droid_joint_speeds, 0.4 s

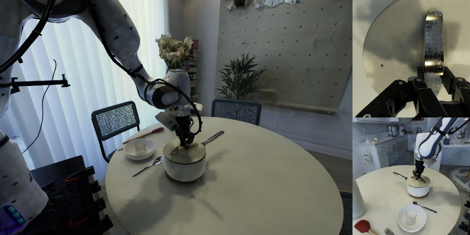R joints -8 28 4 -120 -3 154 1, 605 -43 155, 9 0 -100, 6 100 1, 27. Camera 188 -584 584, 52 76 -39, 82 -57 -2

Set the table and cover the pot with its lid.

[0.00, 0.01, 0.00, 0.00, 0.00, 0.01, 0.00, 1.00]
